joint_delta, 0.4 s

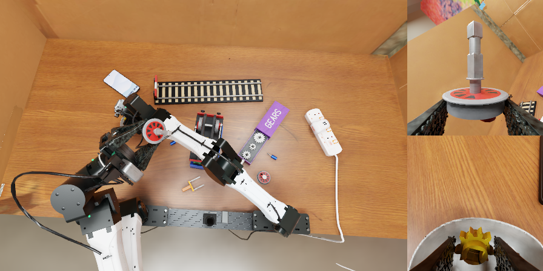R joints 57 159 144 -29 -11 -10, 357 339 51, 23 69 -69, 95 -32 -1, 33. L joints 21 27 38 17 68 19, 182 153 427, 63 -76 17, -47 -54 -70, 47. Camera 28 31 901, 31 1 -95, 5 -100 1

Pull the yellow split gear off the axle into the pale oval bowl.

R500507500496502501482 L500500500500500500483
